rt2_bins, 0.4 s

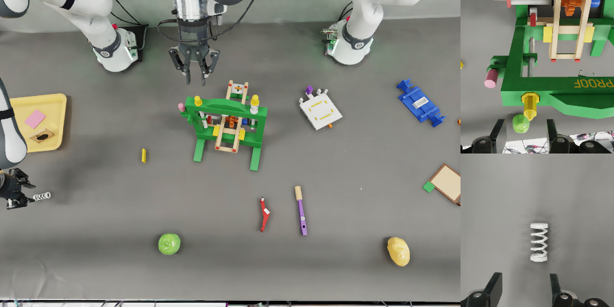R 644 -716 104, 2 -2 -100, -98 -20 -1, 45. L 369 -86 373, 48 -6 -87, 14 99 0, 39. Camera 827 39 1061, -32 -4 -95, 0 100 -4

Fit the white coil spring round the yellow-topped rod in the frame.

0 129 128 128 129 128 128 118 137 128 110 126 127 125 158
